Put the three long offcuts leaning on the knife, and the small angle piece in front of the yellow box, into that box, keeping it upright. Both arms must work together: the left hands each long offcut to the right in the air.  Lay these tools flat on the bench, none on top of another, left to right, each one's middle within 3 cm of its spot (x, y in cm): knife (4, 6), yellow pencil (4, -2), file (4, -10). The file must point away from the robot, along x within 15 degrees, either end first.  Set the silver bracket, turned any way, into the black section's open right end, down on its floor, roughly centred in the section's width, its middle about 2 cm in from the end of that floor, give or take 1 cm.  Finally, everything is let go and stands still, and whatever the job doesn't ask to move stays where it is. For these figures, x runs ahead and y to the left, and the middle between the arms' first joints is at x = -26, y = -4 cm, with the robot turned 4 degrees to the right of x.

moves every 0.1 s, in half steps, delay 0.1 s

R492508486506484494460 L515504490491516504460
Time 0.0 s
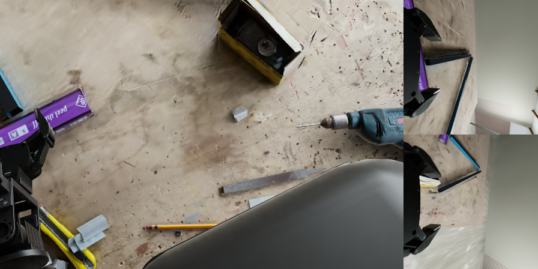C579 R546657360446557562576502565108e587655254 L420694301472530591596500529107e465654172

R483518470510468487460 L531506481482534508460
R478534453513452477460 L544508470474550513460e404466454
R474540444516442475462e597472474 L553508466469560515460e387458460
R474546440516440472474e597464483 L558510461465564517467
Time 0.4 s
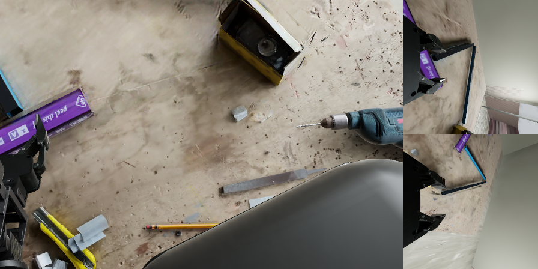C579 R542659354437558552556488582062e596653251 L427695297495542591600508502061e454650167

R477548442516442472486 L559508464468562516479
R473544442517440473500 L556506465468562516492
R473544442517440473500 L553506466468562516500
R473542442516442472500 L554504468470562517500
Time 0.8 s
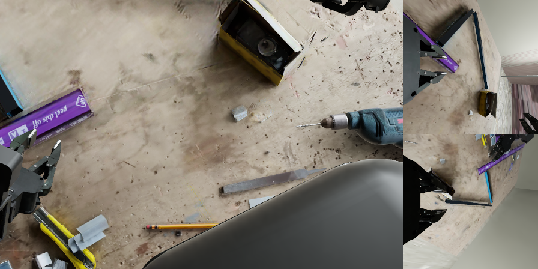C579 R536667343430565531513469594042e612645250 L439698288527564572588514455034e433641166

R475542442517442473500 L555506467468564516500
R474540444517440473500 L555506467468562516500
R474540444517440473500 L552506467470562517500
R472536448519440474500 L568514460474556522500
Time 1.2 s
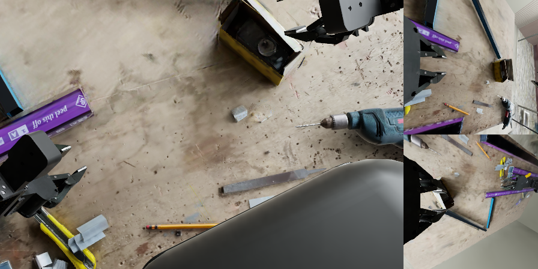C579 R530675331435575511467459585042e620638258 L450700280544582538558506418034e419634177

R473536446519440474500 L575522452478548531500
R472534448519438474500 L599530438482542536500
R472534448519438474500 L612536434488538539500
R470532451519440474500 L621540426489538540500
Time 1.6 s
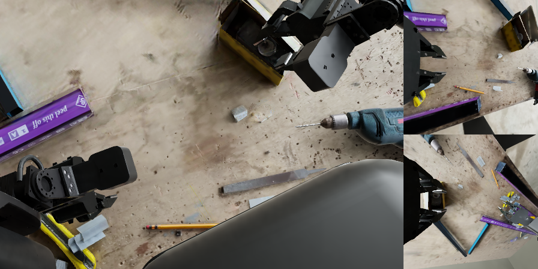C579 R525682319449586496427459556042e620634269 L464706270528595512528504404034e418636188

R468532450519440474500 L621540423488538542500
R470536456518440476500 L600534435489530533500
R472542459518440476500 L574528450491524525500
R481558473520440477500 L531516476495512513500
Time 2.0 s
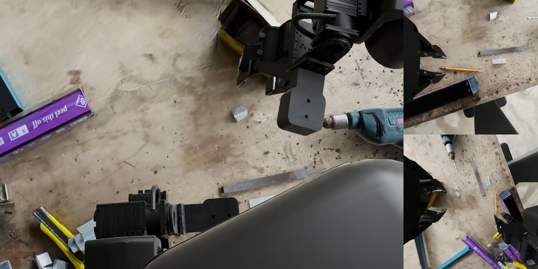C579 R520690309470595490405471514042e612635279 L484712257504600501506501400034e427644201

R485570482520440477500 L511508492
R494582494519440474500 L497502501
R496588500519440474500
R498572503513452480500
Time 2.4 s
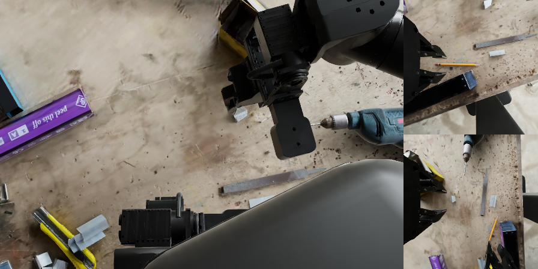C579 R518705306491599495406490468042e599637286 L487714255500600500502500400034e430645204

R497554501510464485500
R498526503507482492500
R497508498
hold
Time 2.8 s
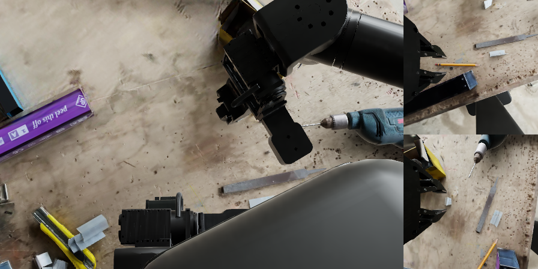C579 R518714306500600500414500449042e591638290 L487714255500600500502500400034e430645204

hold
hold
R498516499500486500500 L498516503
R494532499500474500500 L496532507
R497536501500482500500 L499536502
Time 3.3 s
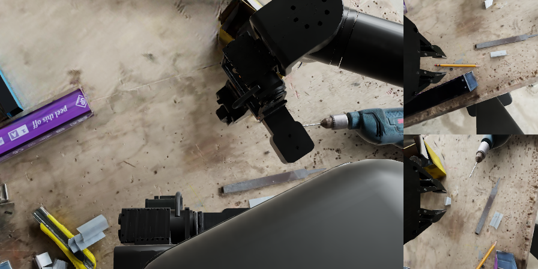C579 R517716306500600500418500443042e589638290 L486716256500600500502500400034e430645204

R499530502 L501532498
R503522502 L502524497
R500516500 L502516497
R500508500501500498466 L504508497500498500466
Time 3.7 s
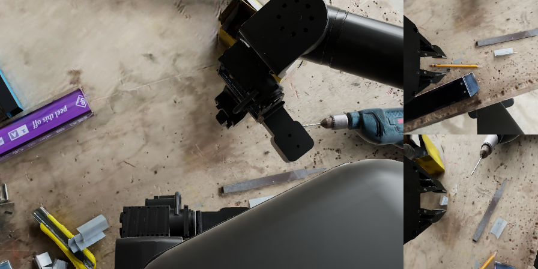C579 R517722306499600500420499439042e586638291 L486722256500600500502500400034e431646203

R500504500501500498466 L505504498500500500466
R500502500500500500476 L505502498500500500478
R502502501500500500483 L504500497500500500493
R502502501500500500483 L504500497499500497493
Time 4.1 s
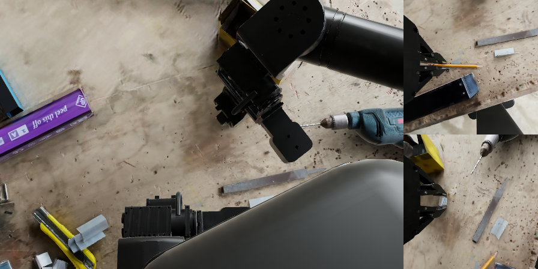C579 R517722306500600500421500439026e586638291 L486722256499600501503501400007e432647203

R502502501500500500483 L502500497499500497493
hold
hold
hold
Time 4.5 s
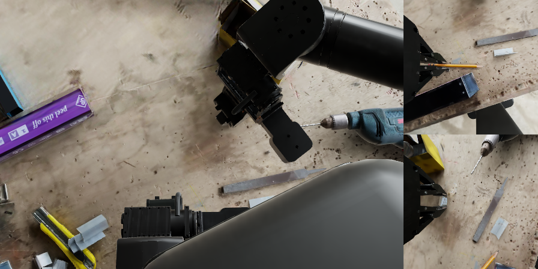C579 R517722306499600500421499439026e586638291 L486722256500600500503500400007e432646203

R501476498 L500480500
R498452495 L500458500
R495418497 L497450517502512501493
R496398500 L494452531502524501493
R492414518503520506490 L483472559502542501493
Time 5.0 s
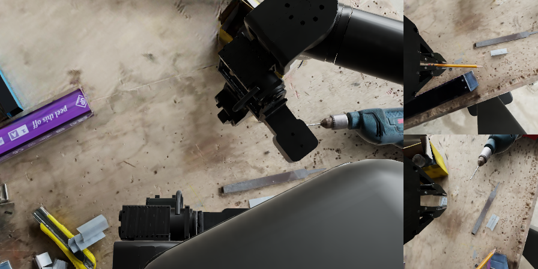C579 R517711305501600499421500439026e589637291 L487715256500600499497499400007e429644205

R489440528505540512490 L480492578503558499493
R492468530504556514490 L469500593503562502493
R490482531505562516490 L466500593503562502493
R490490531505566516490e535512467 L468500594503562502493
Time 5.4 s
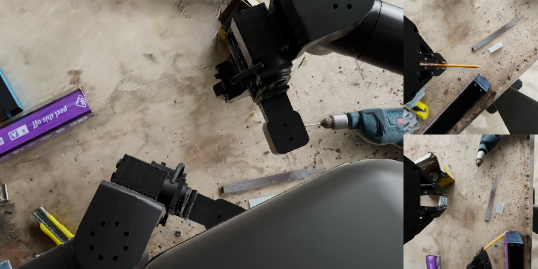C579 R515700311493600504406495467026e595637289 L484714269501600498457499410007e423637215

R488490530505566516490e527514464 L469498593503560502493
R490490531506564515490 L472500592503560502493
R486490529505566516490 L471502589503560502493
R485490526504566518490 L479512559503536502493
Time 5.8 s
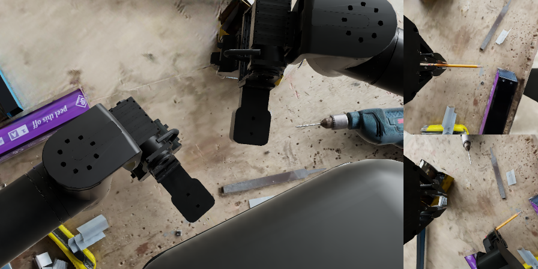C579 R513698319487598514402485514026e599641282 L480715285501600499421501439007e422630228

R485488526504564518490 L485520531503512504494
R491492532503558515490 L497516505
R496496537504550514490 L501504503
R516504550502532508490
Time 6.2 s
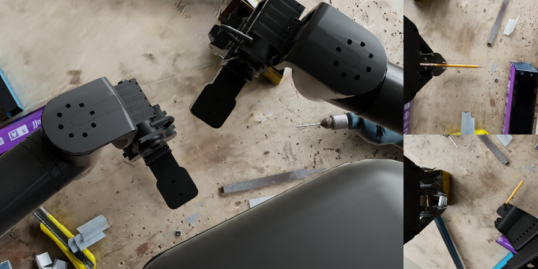C579 R511697327484596525420473553026e596647273 L478718291500600500415500447007e424628234

R527512558500514504490
R532510557499506502490e513484526
R525506546
R513502526
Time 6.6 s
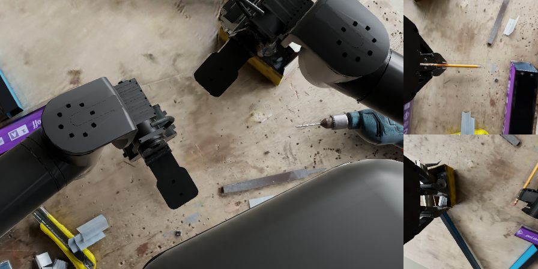C579 R515699337484595526427471562026e596646274 L478718291500600500415500447007e424628234

R504498509
R499496502
hold
hold
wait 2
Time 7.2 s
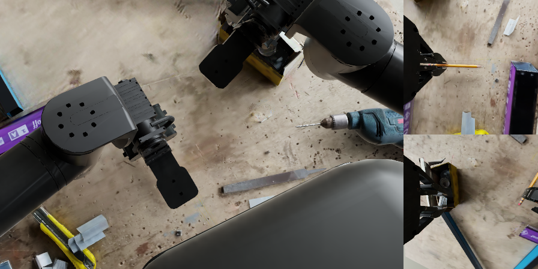C579 R517699339484595526427471562026e596645275 L478718291500600500415500448007e425628235

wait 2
R498510503 L500512500
R496522507 L501526498
R494538510500502500490 L500526496
R491544511 L501518494
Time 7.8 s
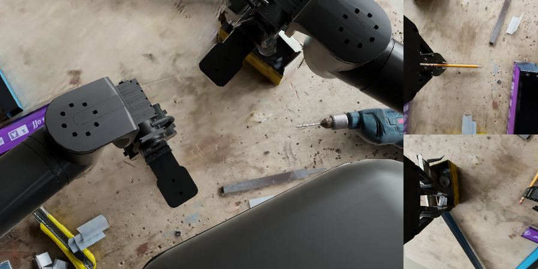C579 R516702340484595527427470562026e596646276 L478720292500600501415500448007e425628235

R495538509 L502508497498500499516
R496528507 L502506497498500499516
R498516503501500498514 L502504497498500499513
R499508502501500498510 L502502497
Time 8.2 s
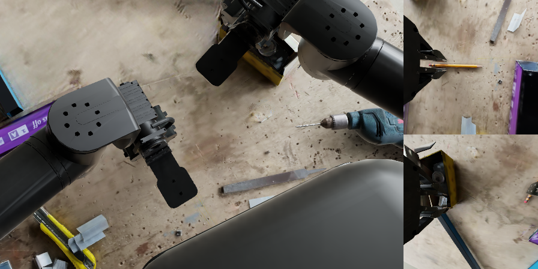C579 R515708342484595527428470562027e593646276 L478722292500600501415500448019e426629235

R498504499500500500508 L502502497
L502502497
L502502497
hold
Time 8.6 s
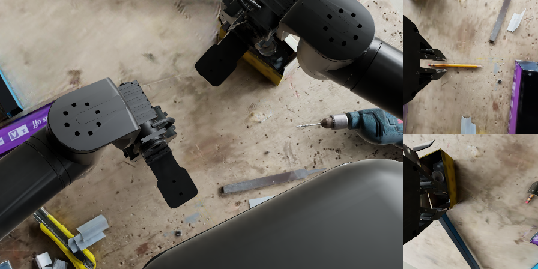C579 R515709342484595527427470562035e593646276 L478722291500600500415500448021e426629235

hold
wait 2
R502478492 L498468499
R504456484 L498438499500498500500
R487442465 L487440490504474500524
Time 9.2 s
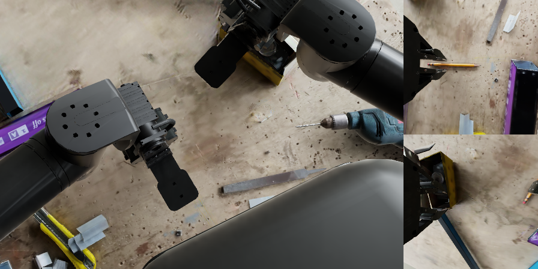C579 R515706341485595527427471562035e593647275 L478719290500600499415499448021e425629233

R472442448 L480460475505452498524
R462464420496506500508 L475486450503440499517
R470484406493512501508 L477494446503436499505
R501510391485520503506 L479496443502434497500
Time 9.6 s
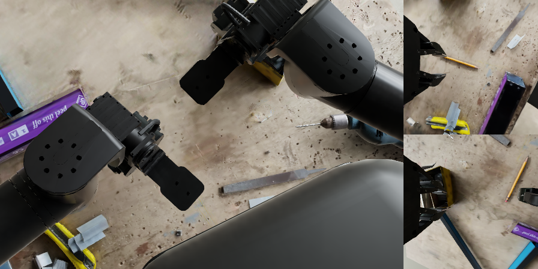C579 R511697330487595527430472566039e593649271 L473712285499600502438501421045e419630222

R533526388480530503500 L477496443502434497500
R552536387478534502500 L476498445504434497500
R551534384478534502500e530506421 L476498445504434497500
R553534385477534501500e531500423 L477498443501432498500
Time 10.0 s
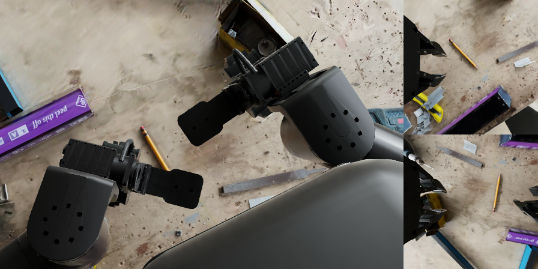C579 R517702308489598517446480582043e595652256 L467711275499600505482504402045e418635208

R553534385477534501500 L476498445501432498500
R553538385477534501500 L477504446502434497500
R553540385477534501500 L476510445504434497500
R541536413484526500500 L479514456503446499500
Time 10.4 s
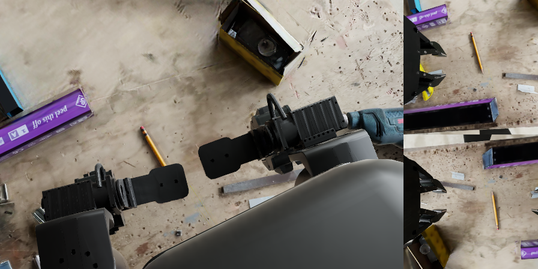C579 R527709286491600504469493595043e600652240 L461712264497600506531506405045e422640198

R530532434488518500500 L489516466501460498500
R516516468493510501500 L493508487501480498500e524516474
R505504487e506498501 L497502496e514510483
Re503500511
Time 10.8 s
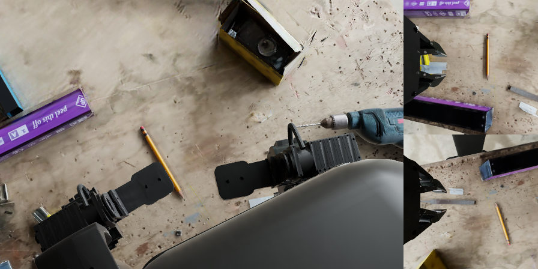C579 R533714275491600498479500598043e603650231 L459714259497600506552507415045e426643192

hold
hold
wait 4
R497516501
R491534500500502500500
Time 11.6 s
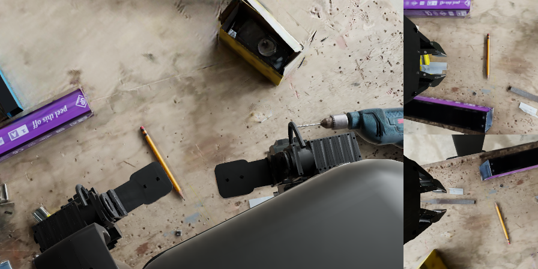C579 R532714276491600498480500598043e603650232 L459714259497600506552507415045e427643191

R493540501
R497536501
R501524503
R500516500
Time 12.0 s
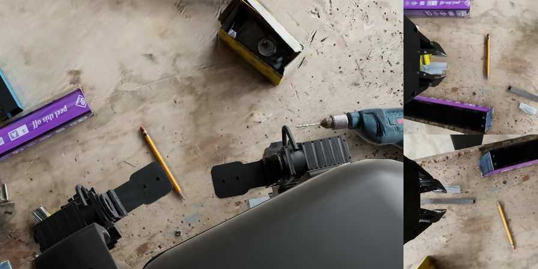C579 R531721276491600498480500598043e601650231 L459714259497600506552507415045e427643191

R500508500500500500460e504500514
R500504500500500500460e505500516
R501502503503500499468
R498502499501500498488
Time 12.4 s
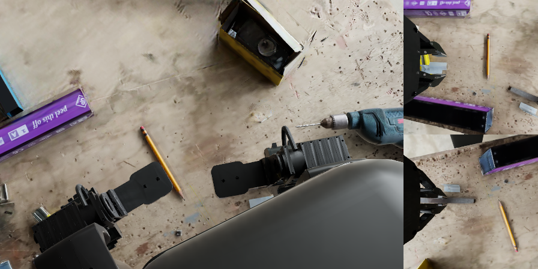C579 R531722276491600498481500598006e601651233 L459714259497600506552507415045e427643191

hold
hold
hold
hold
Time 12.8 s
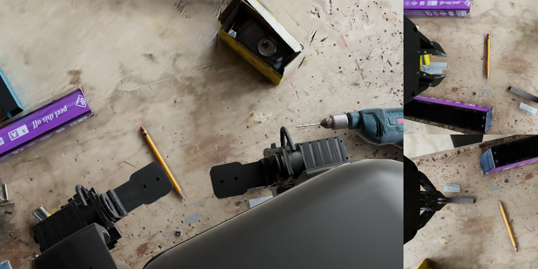C579 R531722276492600498481500598000e601651233 L459714259497600506552507415045e427643191

R500492500500500500532
R501484498500500500532
R500486500502500501525
R499494502500500500508
R502500501
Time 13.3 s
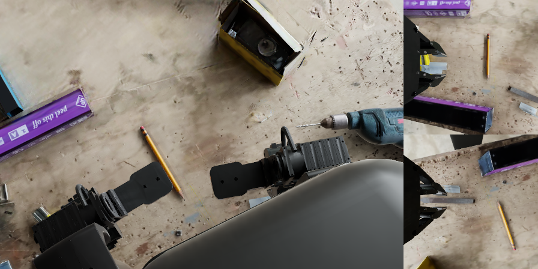C579 R531721275492600498481500598030e601651233 L459714259497600506552507415045e427643191

hold
hold
hold
R504504500502502501500
R508510498502504501500
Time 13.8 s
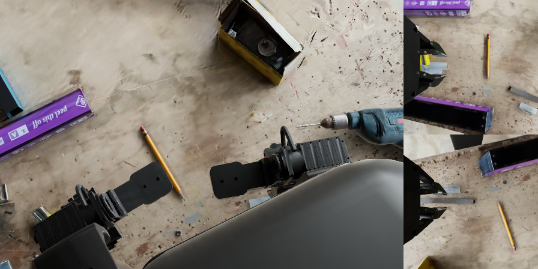C579 R531721276492600499481500598031e601651233 L459714259497600506552507415046e427643191

R506514494
R502512497
R499508497498502499468
R499504497498500499468
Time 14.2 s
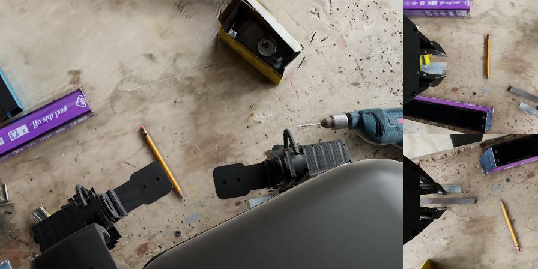C579 R532723275491600499483499598026e602650232 L459714259497600506552507415046e427643191

R498500499499500502479
R500500500500500500483
R500500500500500500483e504500509
R501500498500500500483
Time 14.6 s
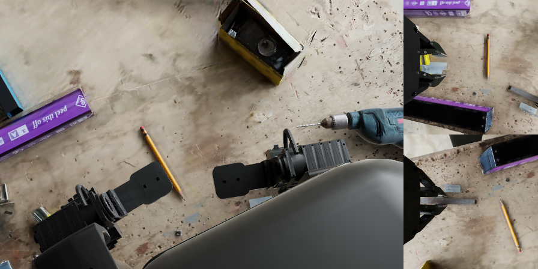C579 R532723275491600499483500599017e602650232 L459714259497600506552507415046e427643191

hold
hold
hold
R500478500
R497456501500498500490
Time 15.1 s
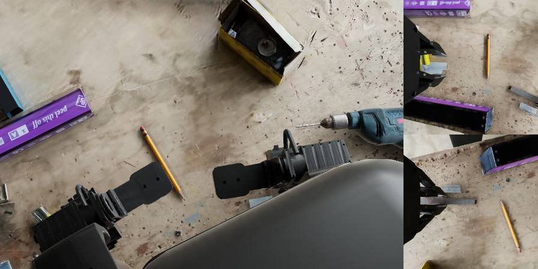C579 R532723275492600499483500599017e602650234 L459714259497600506552507415046e427643191

R481458510500474500490
R466472520502450501490
R458486530502436501490
R456494530502430501490
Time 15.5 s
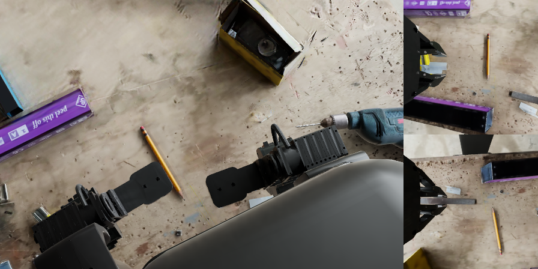C579 R528716276492600496460501592017e604650242 L459714259497600506552507415046e427643191

R457498536503428499490
R457498536503428499490
R455496536503428499490
R455496535503428499490e470482603
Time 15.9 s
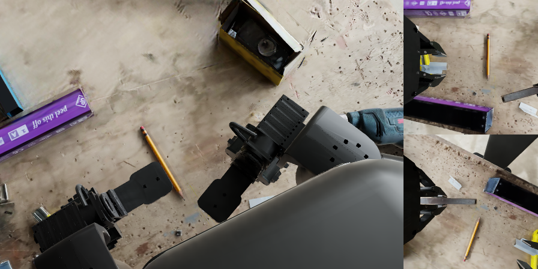C579 R519716281495600492419500559017e602649259 L459714259497600506552507415046e427643191

R456496537502428501490e461478602
R457498540504428500490
R454498541504430500490
R450496536502428501490
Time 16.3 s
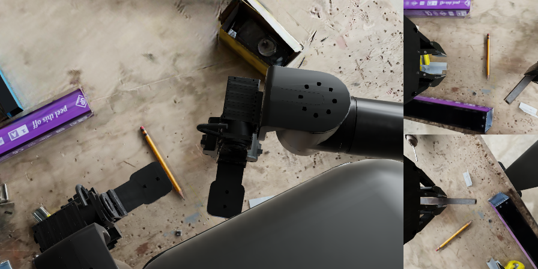C579 R510716286499600490400500510017e594645277 L459714259497600506552507415046e427643191

R451496539502428501490
R451496539503430499490
R467508527503456499490
R483518518503482499490
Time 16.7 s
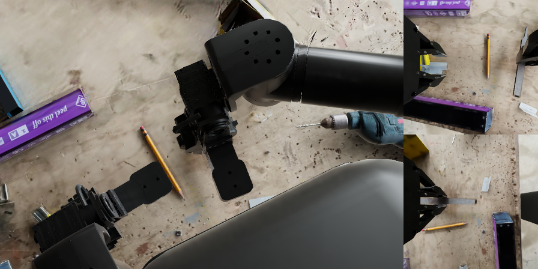C579 R501716291503600491408499461017e579640290 L459714259497600506552507415046e427643191

R501518507
R499506502
hold
hold
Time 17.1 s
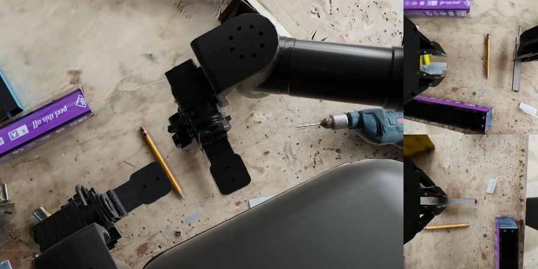C579 R500719292504600492410500457017e575639291 L459714259497600506552507415046e427644191

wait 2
R498512503 L500510500497498498500
R500526504 L502522501493496496500
R502524501 L499530502495496497500
R503516499 L498534503497496498500e530518487
R500508500500500500516 L498528499e529518484
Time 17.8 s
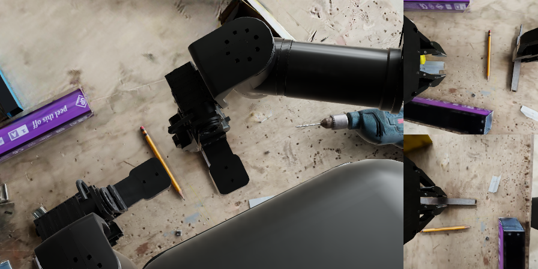C579 R500722293504600492410500457017e574640291 L459718259499600503554503416046e429645192

R500504500500500500516 L500522496
R501500498500500500514 L498516499
L500514500
L498508499500500500463
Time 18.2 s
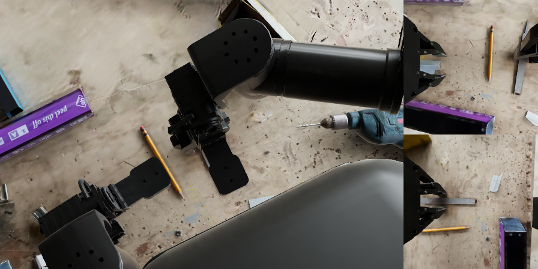C579 R500723293504600492410500457031e573640291 L459722259499600502555502416046e433647190

L498502499500500500463
L500500500500500500474e512506491
L500500500500500500483e512506491
L502502497498498499484
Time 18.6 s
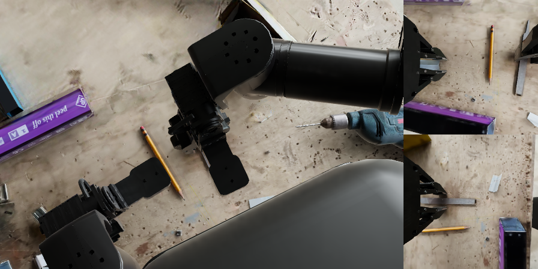C579 R500723293504600492410500457031e574640291 L459723259499600502554502416026e434648189

L498502499500498500484
hold
hold
hold
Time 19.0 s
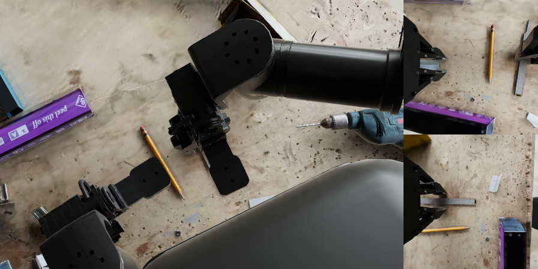C579 R500723293504600492410500457031e574640291 L459723259499600502555502417026e434648188

hold
R500468500 L504482500
R500438500499502502500 L507464504
R493436501487522507508 L515454515509514496490
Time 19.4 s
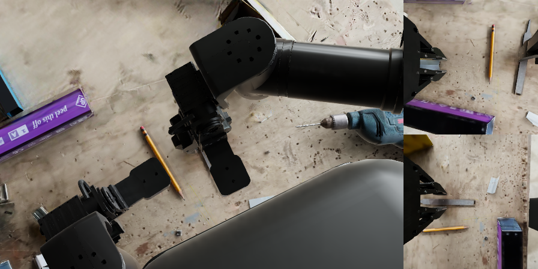C579 R501719293504600492410501457031e575640291 L459721259499600501555501417026e434648188

R492450502476542510508 L520452522517526494490
R495466502469554510505 L523458524526540490490
R495474502466558511500 L527466526532550484490e464464441
R494478499466558511500 L524470523534552484490e458456444
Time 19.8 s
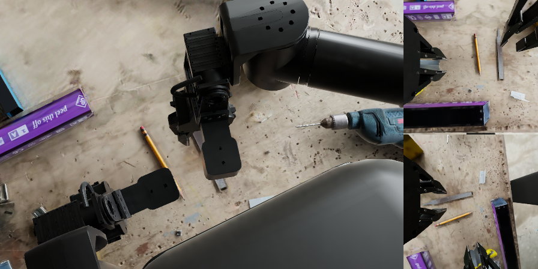C579 R499709293493597475401490487038e582640290 L464713263507599515535511407026e428643184

R494476499466558511500 L523470524534552484490
R494476499466560511500 L524470523534554484490
R495476502466560511500 L520470525536554485490
R494476499465558510500 L519474524535552487490
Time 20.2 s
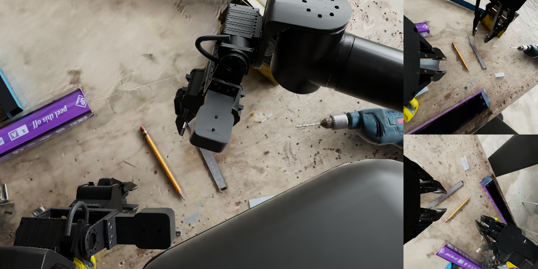C579 R497704293472587460407485533038e591643283 L471707268529590531500533406026e419634177

R494476499465558510500 L516474529535552487490
R494476499464556507500 L517472530533554486490
R496478500461554504500 L516474529533552486490
R493476501461554501500 L517474530536552485490
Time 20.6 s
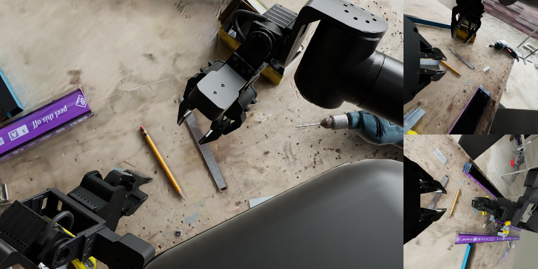C579 R496699294450574456429494570038e597646274 L477701273553577536470557423026e413629181

R490476501459552500500 L522474531536554485490
R490476501458550497500 L521472532536552485490
R490476501456548494500 L523472533536552485490
R490476501454546493500 L521472532533554486490
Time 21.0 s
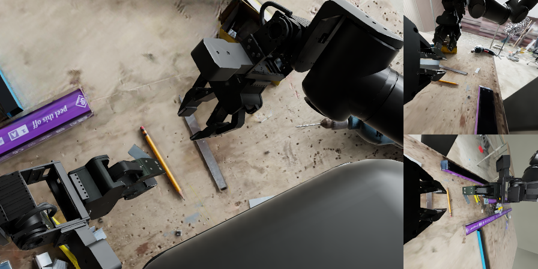C579 R495695294435563457460520589038e596650265 L483696277574561529454577456026e413631195

R489476503451544493500 L523470533534554484490
R488476505449542490500 L516474532527540488490
R488476505447542489500 L514478524520530493490
R486474508449540490500 L507488513511516497490
